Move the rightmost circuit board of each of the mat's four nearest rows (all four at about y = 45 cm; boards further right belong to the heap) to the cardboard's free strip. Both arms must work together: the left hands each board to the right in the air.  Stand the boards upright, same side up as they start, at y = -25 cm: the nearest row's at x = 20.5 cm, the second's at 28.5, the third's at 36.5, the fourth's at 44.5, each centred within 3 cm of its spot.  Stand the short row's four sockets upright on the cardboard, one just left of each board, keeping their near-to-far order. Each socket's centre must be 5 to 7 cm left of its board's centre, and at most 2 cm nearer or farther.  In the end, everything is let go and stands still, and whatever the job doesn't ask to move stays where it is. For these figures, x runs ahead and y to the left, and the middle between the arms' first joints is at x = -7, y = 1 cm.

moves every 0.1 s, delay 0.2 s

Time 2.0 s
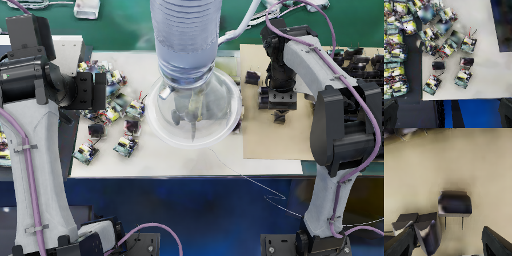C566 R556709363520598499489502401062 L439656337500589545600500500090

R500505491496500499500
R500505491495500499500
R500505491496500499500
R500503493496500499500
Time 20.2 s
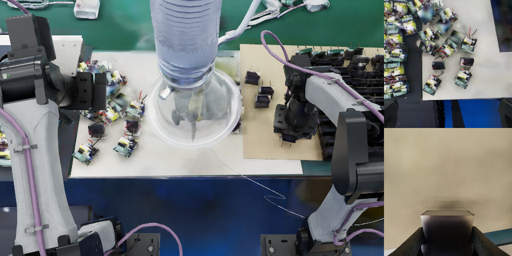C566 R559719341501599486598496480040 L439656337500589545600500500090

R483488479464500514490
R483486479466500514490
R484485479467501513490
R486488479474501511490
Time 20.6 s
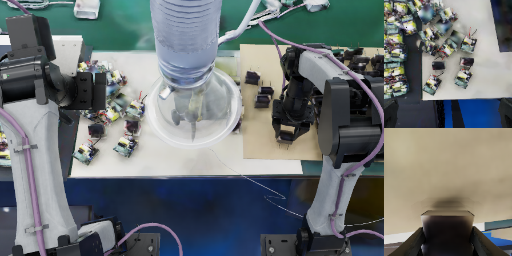C566 R558720341496592460598496481040 L439656337500589545600500500090

R487493481480502509490
R488492483487502508490
R489491488491502507490
R490491492494502506490
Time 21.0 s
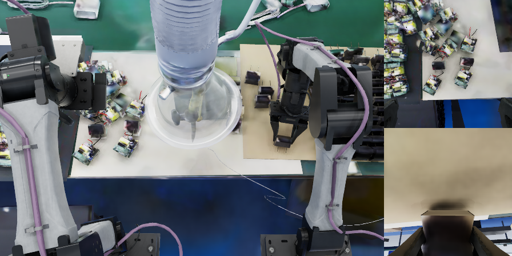C566 R557721338492581442598497482040 L439656337500589545600500500090

R490491492494503506490
R491491492494503506490
R491491492494503505490
R492492494495502505490
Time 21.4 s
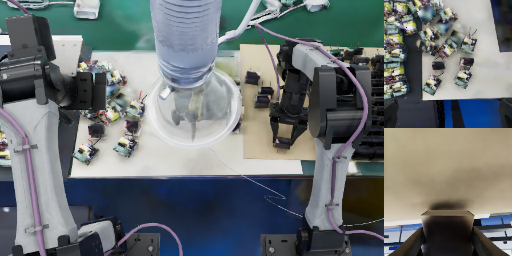C566 R556721338491580440598498482040 L439656337500589545600500500090

R494494496497501503490
R496495497498501502490
R498496497
R500497497
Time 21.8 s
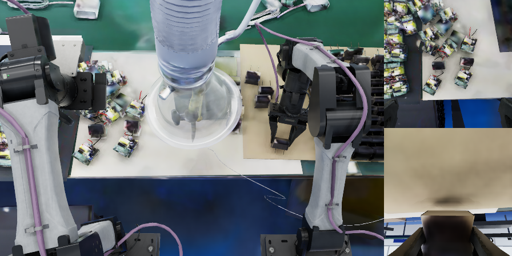C566 R554720337487577438598501481040 L439656337500589545600500500090

R501497497
R501498497
R501498497
R501498497
R501498498
R501498498
R501498497
R501498498
R501498498
R501498497
R500498498
R500498498
R500498498
R500498498
R500499496
R500500494
R500501492
R500503492
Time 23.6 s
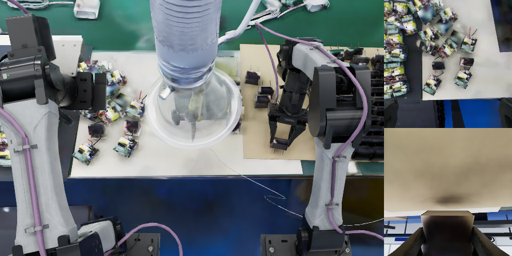C566 R554719336486577437598502480040 L439656337500589545600500500090

R500503496
R499504501
R499505503503500500490
R499506504504500500490
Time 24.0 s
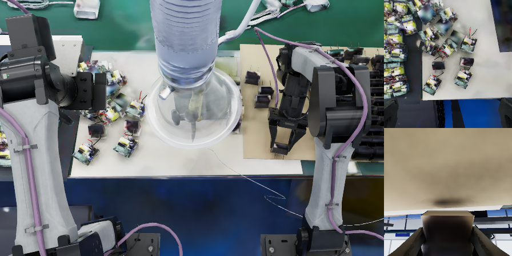C566 R554720333486574434598501480040 L439656337500589545600500500090

R500506504504500500490
R500506504504500500490
R499506505504500500490
R499506506504500500490
R499506506504500500490
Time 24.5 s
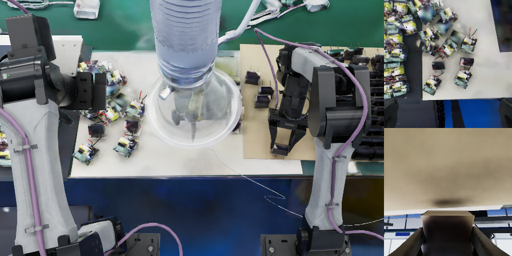C566 R554720333486574434598500480040 L439656337500589545600500500090

R500506506504500500490
R500506506504500500490
R500505507505500500490
R499505507505500500490
R500505508505500500490
R500504507504500500490
R500502505503500500490
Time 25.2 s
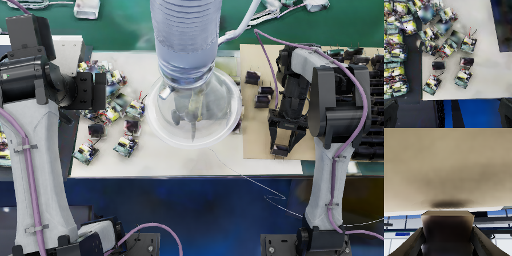C566 R554721333486574434598501480040 L439656337500589545600500500090

R500501504
R500501504
R500501504
R500501504
R500501503
R500501503
R500501503
R500501503
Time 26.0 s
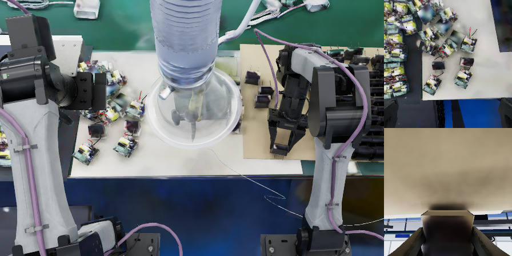C566 R554721333486575435598501480040 L439656337500589545600500500090

R500501502
hold
hold
hold
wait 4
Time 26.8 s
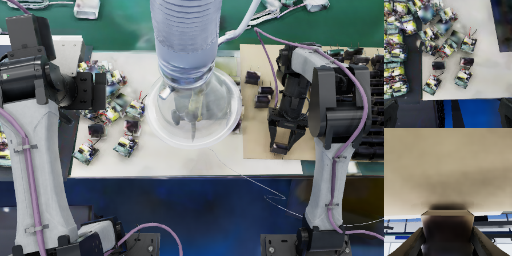C566 R554721334486576436598501480040 L439656337500589545600500500090

R500500500500500500521
R500500500500500500521
R500499499499500500515
R500497495
R500496494497500500500
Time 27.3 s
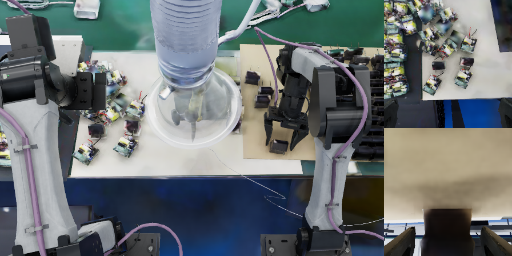C566 R554723336486578439598502480060 L439656337500589545600500500090

R500496493497500500500
R500496493497500500500
R500496493497500500500
R500497494497500500500
R500498495
R500491498500500499500
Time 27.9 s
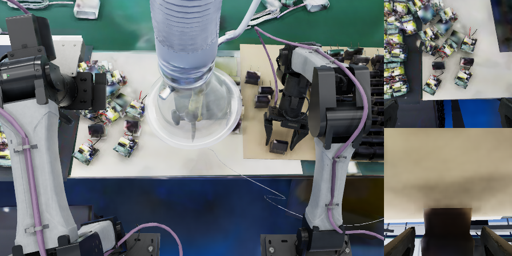C566 R554722335486577438598502480060 L439656337500589545600500500090

R500485500502500499500
R501474503506500498500
R501466507509500498500
R500467514514499496500
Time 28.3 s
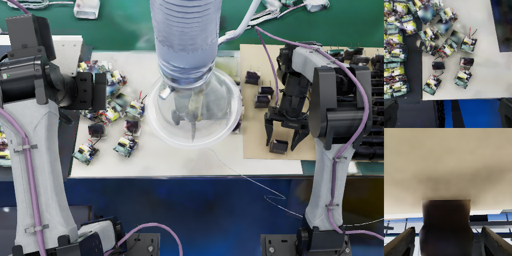C566 R554719335486577438598502480060 L439656337500589545600500500090

R498472521518498495500
R495482531524496494500
R491490540530494493500
R490497551536494493500
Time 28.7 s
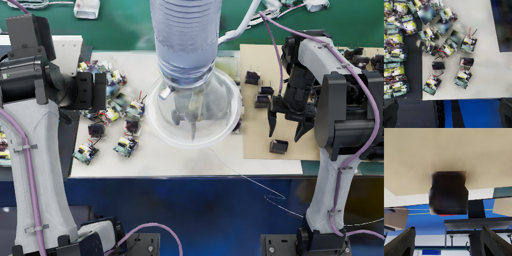C566 R554709338489586450598502482060 L439656337500589545600500500090

R489500558539494493500
R490502561541494494500
R490503565542494495500
R489505567541496496500
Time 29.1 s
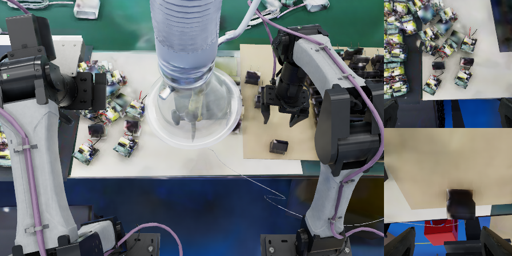C566 R550707346496596474599501490060 L439656337500589545600500500090

R489505570540497497500
R490505564534499498500
R491503557529500499500
R493497545522501499500
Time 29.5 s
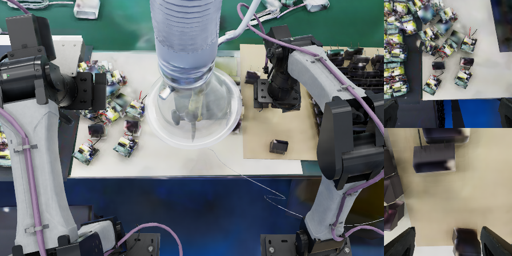C566 R547711359500600506600500497060 L439656337500589545600500500090

R495495535517501500500
R496494527513501500500
R496495522511501500500
R497495520510501500500
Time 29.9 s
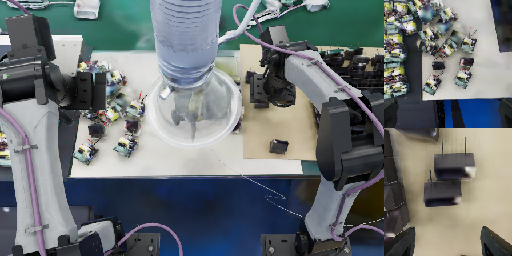C566 R546711365501599516600500497060 L439656337500589545600500500090

R497496519509501501500
R497495517508501501500
R497496513506501501500
R498497509504500500500
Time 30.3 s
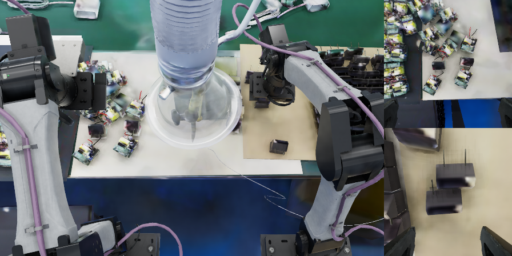C566 R546711367501598520600500496060 L439656337500589545600500500090

R498498505
R499499503
hold
hold
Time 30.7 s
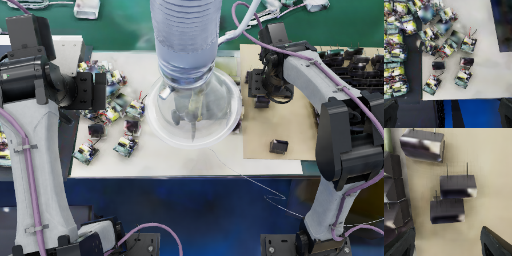C566 R545711370501597524600500496060 L439656337500589545600500500090

hold
R499508501500498500500
R499517503500496500500
R498530502500496500500
R499542499498496500500
R500542498497497500500
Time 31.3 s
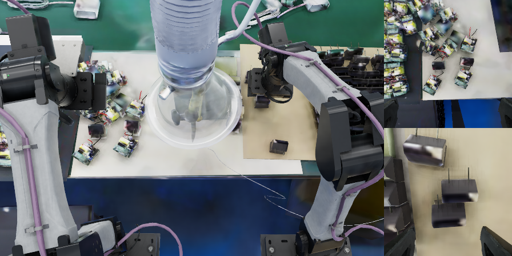C566 R545711371500596527600501497060 L439656337500589545600500500090

R499536499498498500500
R499523501
R499515501
R499512499
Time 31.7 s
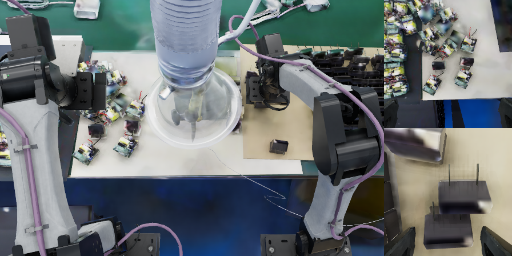C566 R545720371501597526600500498060 L439656337500589545600500500090

R500513496497498500500
R500514495496498500500
R500514494496498500500
R500513494496499500473
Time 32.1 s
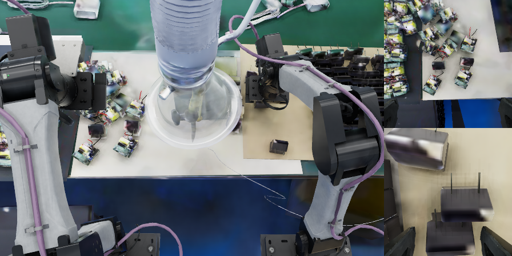C566 R545720372500596528600500498060 L439656337500589545600500500090

R500508495497499500473
R499503498499499501485
R499501499499500501493
R500501499499500501493
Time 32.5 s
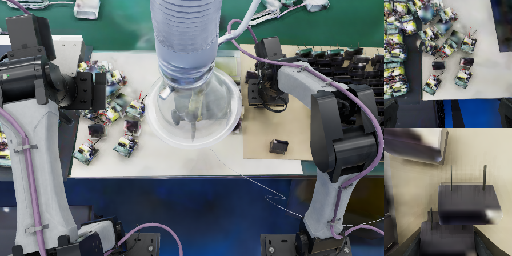C566 R545723371500597526600500499040 L439656337500589545600500500090

R500501499499500500493
R501492498
R502484496
R510481483
R517478471
R524479459
R529479457503499500490
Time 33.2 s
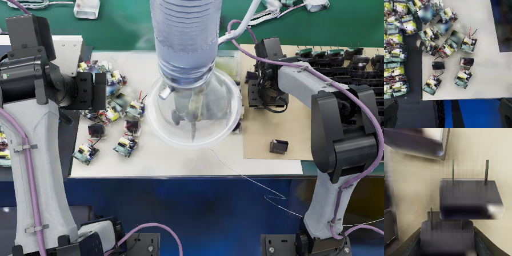C566 R546723366500597523600500501040 L439656337500589545600500500090

R521488472504499500490
R512497486504499500504
R504501501505499500500
R502500505505499500490
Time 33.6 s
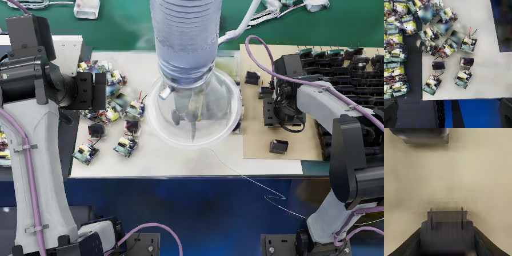C566 R554721353500598520600500500040 L439656337500589545600500500090

R501499507505500500490
R501499507505500500504
R501500506504500500500
R501501504503500500490
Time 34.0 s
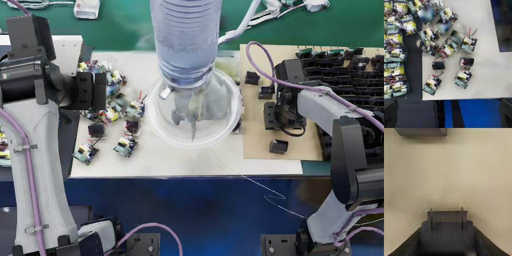C566 R554723353500597523600500502040 L439656337500589545600500500090

R501500504
R502500504502501500504
R502500504
R502500504502501500490
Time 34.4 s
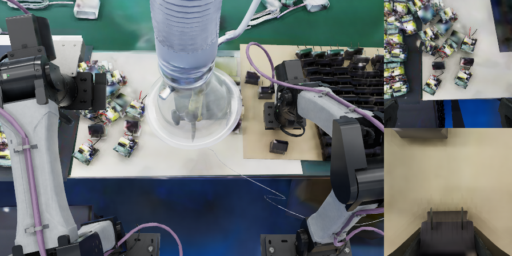C566 R554723354500597523600500502040 L439656337500589545600500500090

R502500503502501500515
R502500503502501500516
R502500502502501500512
R501498502
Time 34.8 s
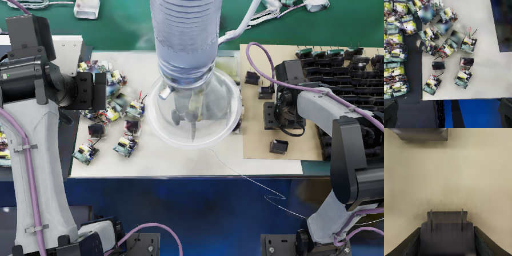C566 R554724354500597524600500502054 L439656337500589545600500500090

R501497502
R500497501
R500488500
R500479500
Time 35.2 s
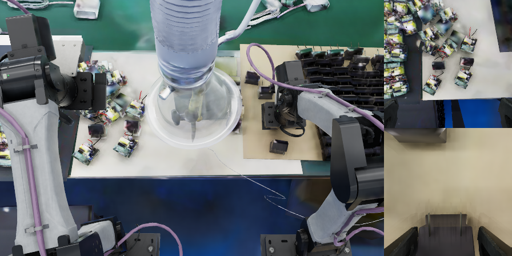C566 R554724354500597525600500501055 L439656337500589545600500500090

R499463502
R499447507
R495452522504500501500
R492466531504499500500
R489486542504499500507
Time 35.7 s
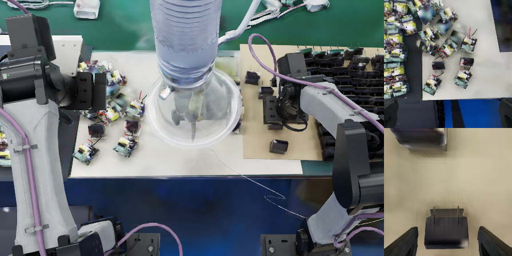C566 R554713358499596527600500501055 L439656337500589545600500500090

R486499552503498500507
R487503546503498500500
R487499539504498500500
R490494522504499500500
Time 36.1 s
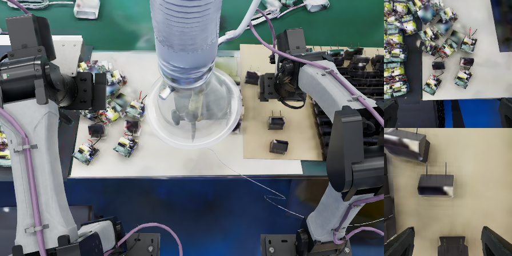C566 R552711371499595530600501502061 L439656337500589545600500500090

R492493514503499500500
R494494507
R495496506
R495496505
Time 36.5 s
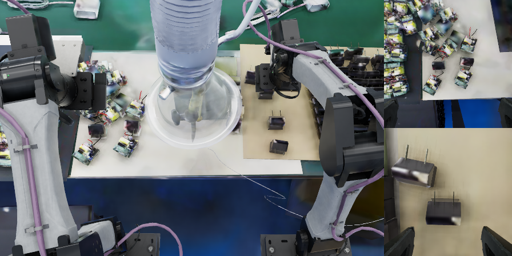C566 R550711377498595532600501502061 L439656337500589545600500500090

R495496505
R496497504
R498499502
hold
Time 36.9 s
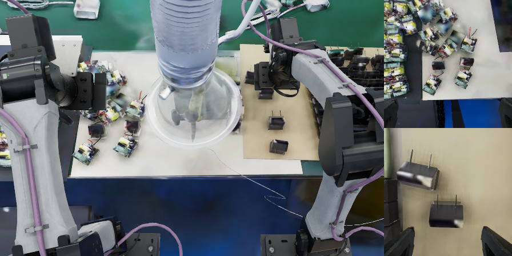C566 R549710378498594534600501503061 L439656337500589545600500500090

hold
hold
hold
hold
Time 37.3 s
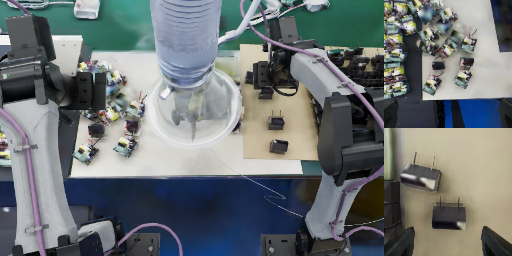C566 R549710378498594534600501504061 L439656337500589545600500500090

R500509499500504499500
R500518499500507499500
R499530499500506499500
R500540498500504500500
R502536498
R502527500
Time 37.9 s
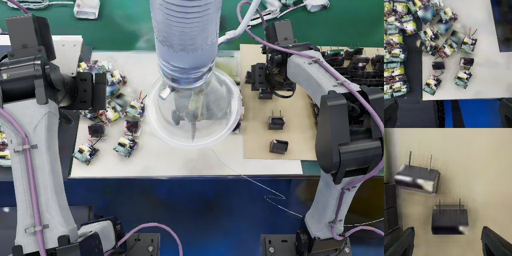C566 R548715378500594533600500499061 L439656337500589545600500500090

R501513503503501500500
R501506504503501500500
R501505502
R501506499
